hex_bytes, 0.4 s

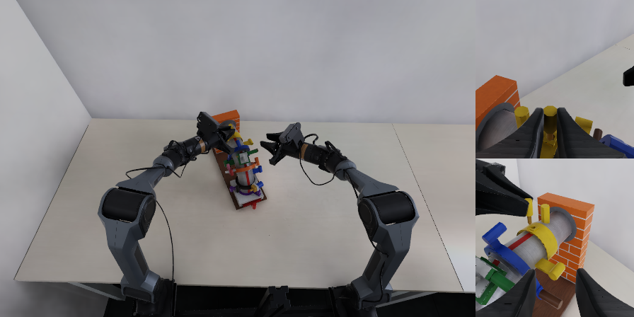R 97 714 569, -78 29 55, 58 0 82, 32. L -28 699 600, 68 30 67, 70 1 -71, 10. Camera 929, 0 82 57, 100 0 0

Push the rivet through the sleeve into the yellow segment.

800800800800800800AAC7EC7FA80E7FC7F97FCFFF
